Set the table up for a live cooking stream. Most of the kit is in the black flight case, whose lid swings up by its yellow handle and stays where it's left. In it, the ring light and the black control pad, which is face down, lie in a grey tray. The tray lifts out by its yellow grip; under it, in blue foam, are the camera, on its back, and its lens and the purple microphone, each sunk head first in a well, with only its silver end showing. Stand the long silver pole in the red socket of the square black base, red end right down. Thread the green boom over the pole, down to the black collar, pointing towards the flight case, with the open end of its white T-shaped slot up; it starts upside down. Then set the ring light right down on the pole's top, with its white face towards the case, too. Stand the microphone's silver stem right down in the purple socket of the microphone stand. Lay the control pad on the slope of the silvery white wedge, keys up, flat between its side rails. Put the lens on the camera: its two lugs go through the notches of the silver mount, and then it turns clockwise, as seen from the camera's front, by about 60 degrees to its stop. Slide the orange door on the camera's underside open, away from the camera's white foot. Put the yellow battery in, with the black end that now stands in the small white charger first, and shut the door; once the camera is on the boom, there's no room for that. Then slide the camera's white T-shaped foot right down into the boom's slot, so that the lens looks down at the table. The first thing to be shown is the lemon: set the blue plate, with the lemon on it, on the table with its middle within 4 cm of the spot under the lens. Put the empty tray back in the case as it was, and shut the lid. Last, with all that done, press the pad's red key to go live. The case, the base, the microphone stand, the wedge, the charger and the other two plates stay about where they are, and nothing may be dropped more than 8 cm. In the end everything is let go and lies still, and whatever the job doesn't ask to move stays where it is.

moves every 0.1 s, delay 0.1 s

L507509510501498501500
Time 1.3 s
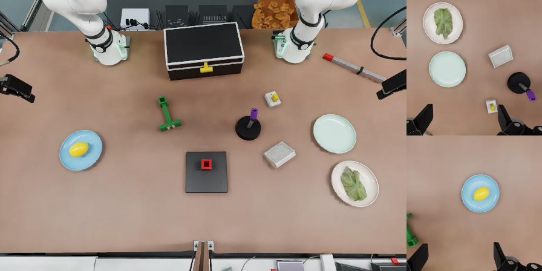C571 R374619319493600505400493501089e368569433 L625618317499600505400500491089e630569431

L514518520502495501500
L520525530502493502500
L517521529501494502500
L516521533500493502494
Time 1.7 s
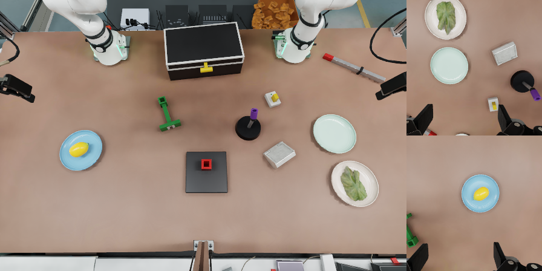C571 R374619319493600505400493501089e368569433 L631624321499600509401500487089e630568434

L516522536500493502494
L517525539500492503494
L513521533500493503500
L514522534500492503500
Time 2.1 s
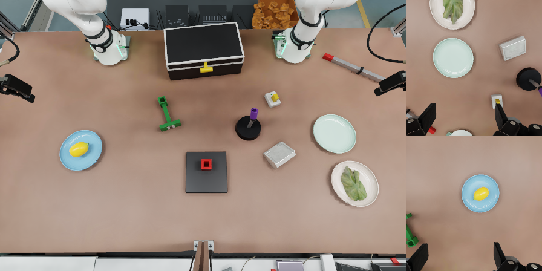C571 R374619319493600505400493501089e368569433 L636629328498599511402500482082e631567440

L515523535500492503500
L516526537500491503500
L512521531499492503500
L513521532499492503495
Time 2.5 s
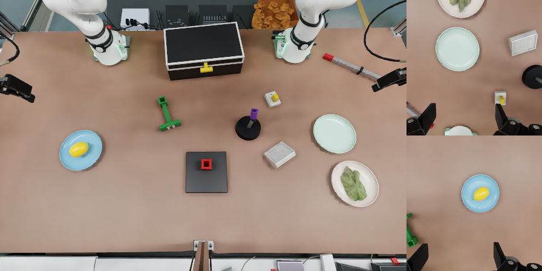C571 R374619319493600505400493501089e368569433 L641637337496599513403499476082e631566447

L513522533499492502495
L516525536500491502495
L512520530499493502500
L513521531499492502500
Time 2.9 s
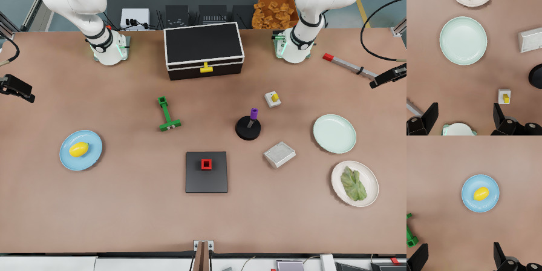C571 R374619319493600505400493501089e368569433 L647644345494599515405498469077e631565453

L514521532499492502500
L516524535500491502500
L513519530499493502500
L513520530499493502494
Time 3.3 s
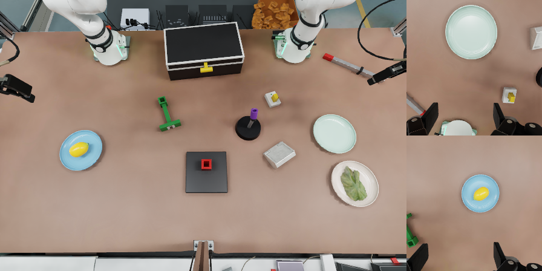C571 R374619319493600505400493501089e368569433 L652651353491598517407498463077e631565457

L514521531499493502494
L517524534499492502495
L514520529499493501500
L515520530499494501500
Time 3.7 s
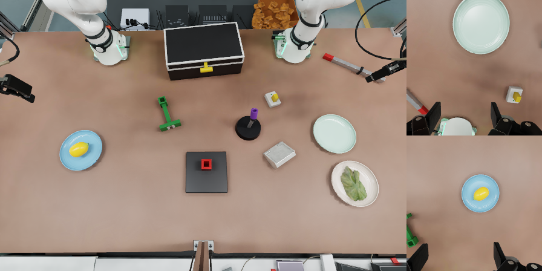C571 R374619319493600505400493501089e368569433 L657658361487598518410497456072e631566461

L516521532499494500500
L519524535500493500500
L517519530499495500500
L519520531499495499494
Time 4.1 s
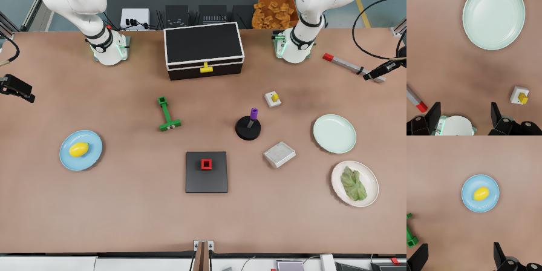C571 R374619319493600505400493501089e368569433 L662665369484597519414496449072e631566464

L520521532499495499494
L522524535500495499495
L518519530500496499500
L519519530500497500500
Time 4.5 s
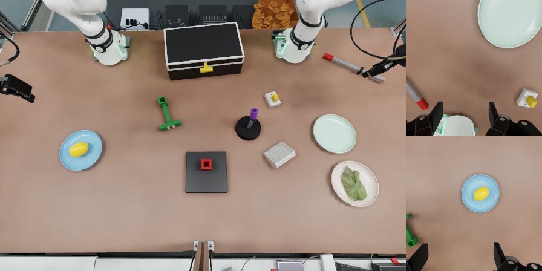C571 R374619319493600505400493501089e368569433 L668672377481596520418496443066e631566466

L520520531500496499500
L522523534500496499500
L518519529499497499500
L518520530499497500494
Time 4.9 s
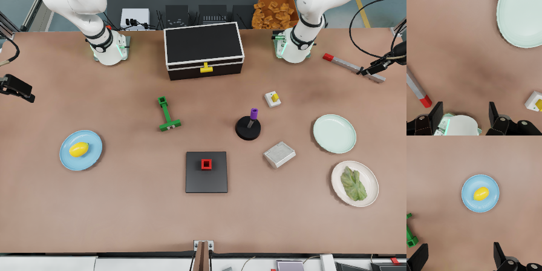C571 R374619319493600505400493501089e368569433 L673679385479595521422496438066e632566467

L520522531500496500494
L522525534500495500495
L519521528500497499500
L519522528501497500500
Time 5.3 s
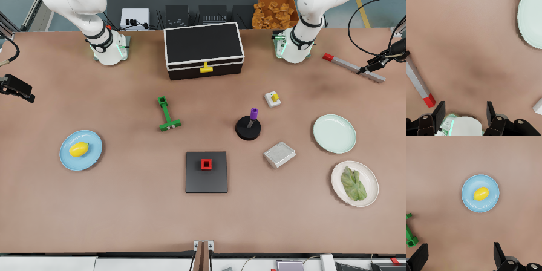C571 R374619319493600505400493501089e368569433 L679685394476595521426496433061e632566467

L521524529501496500500
L524528532502496500500
L521524527502497500500
L520525528502497500494
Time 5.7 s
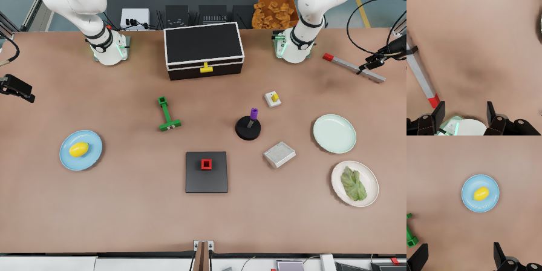C571 R374619319493600505400493501089e368569433 L685693403473594520431496427061e633566466

L521526529502496500494
L524529532503496500494
L520524528502497500500
L521525529502497500500
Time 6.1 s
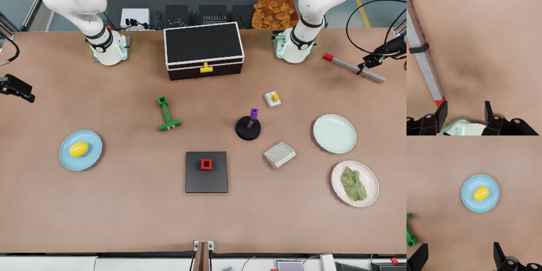C571 R374619319493600505400493501089e368569433 L690700411471593521436497423055e637566462

L522526530502496500500
L523527532503496500500
L519524528502497500500
L518521526502498500495
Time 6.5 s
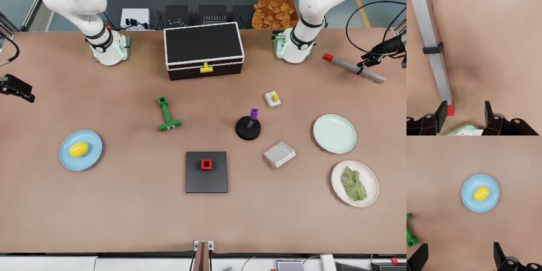C571 R374619319493600505400493501089e368569433 L695706417469593520441498420055e640566458

L517518522502499500495
L516515520502499500495
L515513517502499500500
L514510514
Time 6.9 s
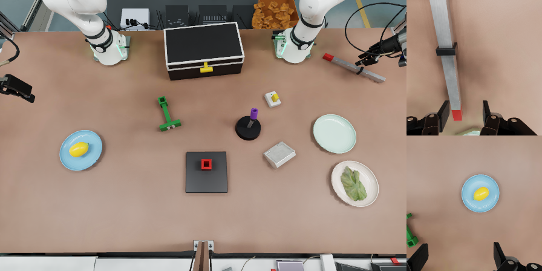C571 R374619319493600505400493501089e368569433 L698712424467592521444499417050e644567454

L513509512501500500500
L512507510
L511506509500500500500
L510506508
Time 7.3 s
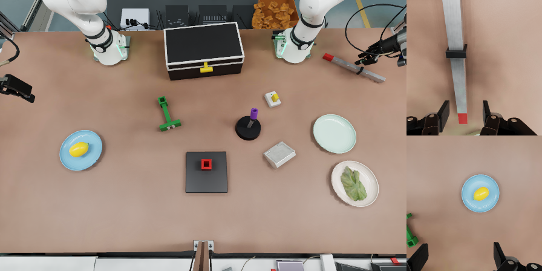C571 R374619319493600505400493501089e368569433 L701715427467592523445501416050e647567451

L510506508499499500500
L508505506
L507503504
L505502502
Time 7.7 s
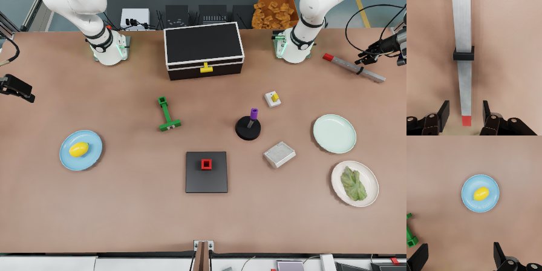C571 R374619319493600505400493501089e368569433 L702716429467591523446501416050e648568449

L505501500
L504501500
L504501500
L503501500
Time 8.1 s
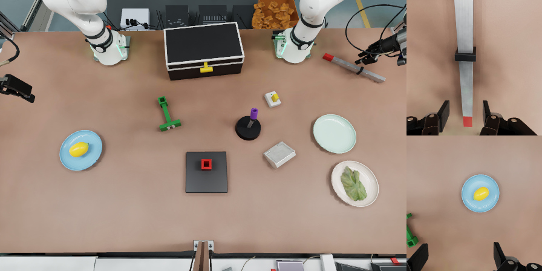C571 R374619319493600505400493501089e368569433 L703716429467592522446501416050e648568449

L502501500
hold
hold
hold
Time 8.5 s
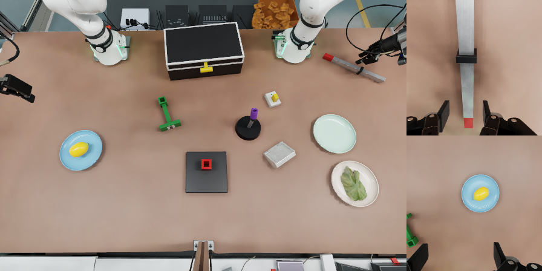C571 R374619319493600505400493501089e368569433 L703716429467592521446500416050e649568449

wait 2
L494512503
L490521507501500501500
L486528510
L487524510
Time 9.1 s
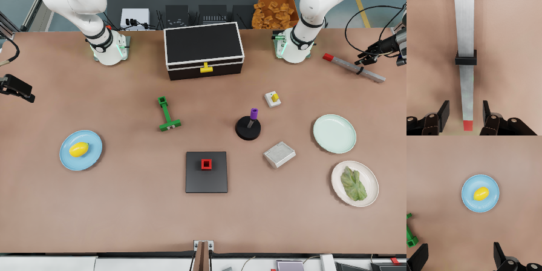C571 R374619319493600505400493501089e368569433 L703719430467592521446500416050e650568447

L488522509
L489519507
L489516505
L489514504
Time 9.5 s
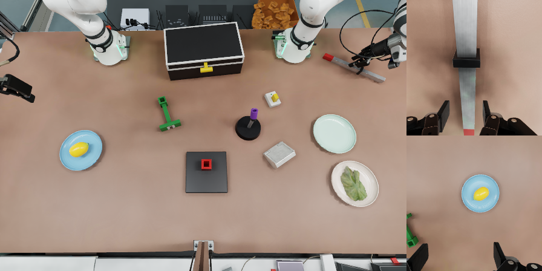C571 R374619319493600505400493501089e368569433 L700726432466591523446501416050e653570442

L490512503
L491509502
L492508502
L491508502
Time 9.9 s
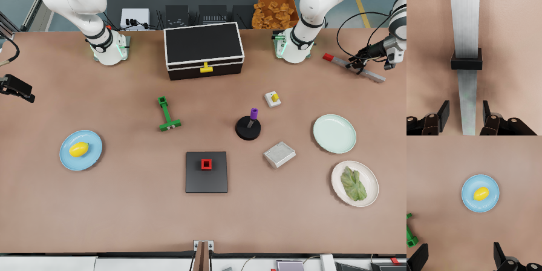C571 R374619319493600505400493501089e368569433 L699729433466591523446501416050e655571440

L491509502
L490509501
L491506501
L492504500
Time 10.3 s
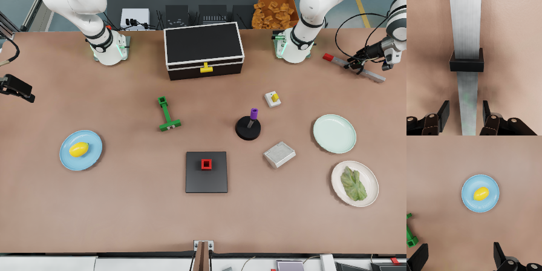C571 R374619319493600505400493501089e368569433 L699731434466591523446501416050e656571439

L493502499
L493501499
L493501499
L493501499
L494501499
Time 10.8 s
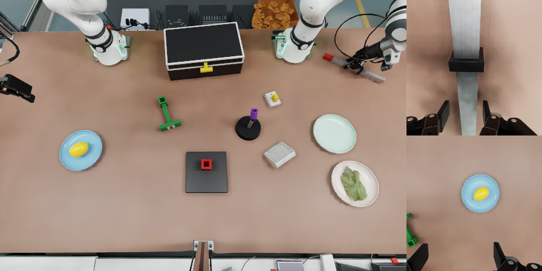C571 R374619319493600505400493501089e368569433 L698732434466591523446501416050e656572438

L496500499
L498499499
L499498499
L499498499
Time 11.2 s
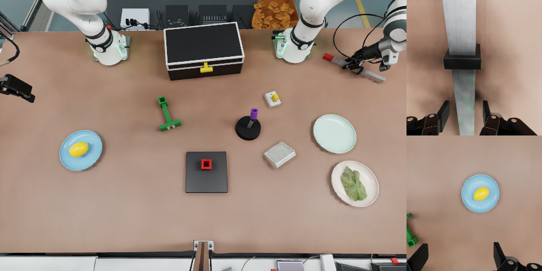C571 R374619319493600505400493501089e368569433 L697732434466591523446501416050e656572438

L499498499
L499498499
L499498498
L500498499
L500498499
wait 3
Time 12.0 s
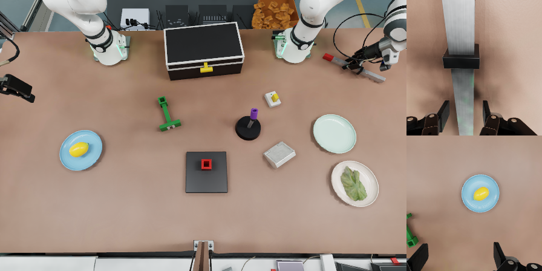C571 R374619319493600505400493501089e368569433 L697732434466591522446500416050e656571439

hold
hold
L500500501501500500460
L500500501501500500460
L500500501501500500460
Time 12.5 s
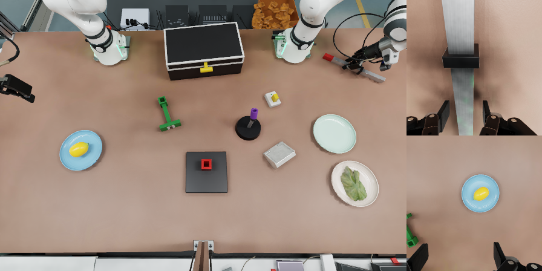C571 R374619319493600505400493501089e368569433 L697732434466591522446500416033e656571439

L500500501501500500466
L500500501501500500477
L500500501501500500477
L500500501501500500477
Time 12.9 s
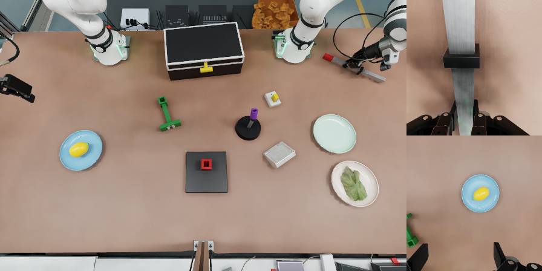C571 R374619319493600505400493501089e368569433 L697732434466591522446500416023e656571439

hold
hold
hold
hold
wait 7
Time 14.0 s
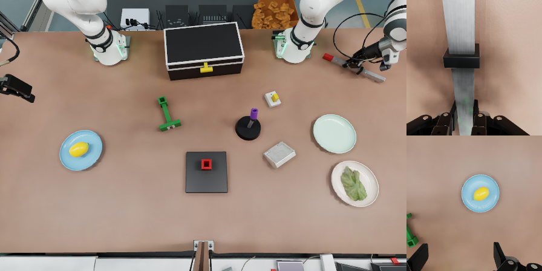C571 R374619319493600505400493501089e368569432 L697732434466591522446501416023e655571439

R512509499500500496500 L500485500
R525518498499500493500 L500471499
R536526496499500490500 L501456498
R533524497499501491500 L503457494497500499490
R535525498499501490500 L503454490495500499490
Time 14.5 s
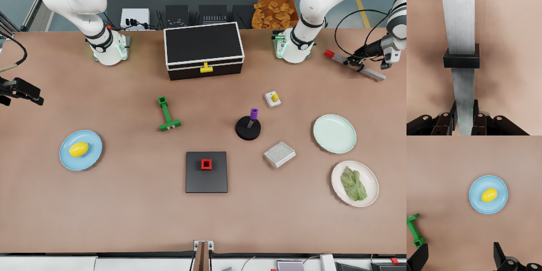C571 R380624318499600505400499500089e368569432 L696726435465590526445503416023e652570444

R537526498498502489500 L502453489495501499490
R541528498498502488500 L502451489495501500490
R533523500498502491500 L503460490496501500490
R534523501499502490500 L505463482495503501490
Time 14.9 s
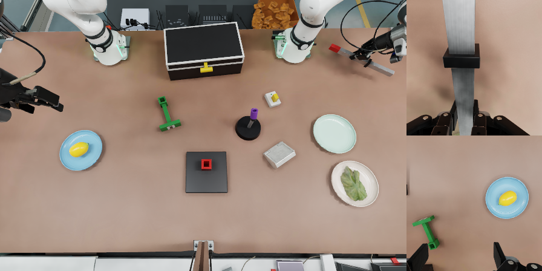C571 R390631317510599504400510500089e369569432 L696714434465590524444501417023e645567455

R537523501498502489500 L506466474494506502490
R541526500498502488500 L507466467493509504490
R533522501498502491500 L507471469494508504490
R534522501499502490500 L506472462492509506490
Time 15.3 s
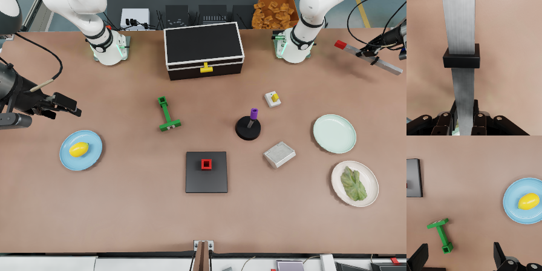C571 R401640316521598503402521501089e369569432 L697704428464590524440498420023e641566460

R537523500498501489500 L506473457490511507490
R540525498498501488500 L506472451489513508490
R533522498498500490500 L507477458491511507490
R533524498498500490500 L508478457491511508490
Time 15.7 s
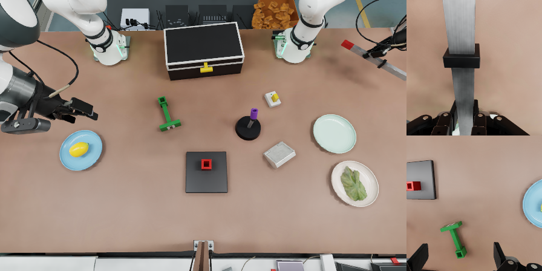C571 R412647315531595501405531502089e370569432 L697697419462590522433489427023e641566458

R536524497498500489500 L508479455491512509490
R540526497498500488500 L509478451490513509490
R533522498498499490500 L509482457492511508490
R533523498498499490500 L508483455492511508490
